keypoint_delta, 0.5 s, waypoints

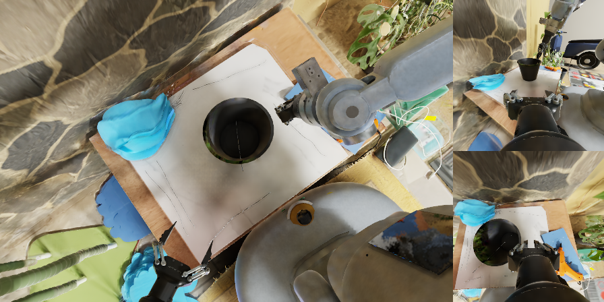R 127 883 253, -22 94 26, 84 5 54, 21. L -75 904 -36, 40 42 82, 90 0 -44, 93. Camera 1008, 0 99 16, 100 0 0

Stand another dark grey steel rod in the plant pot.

R531600508491495503491491518 L500500500504500498496500502
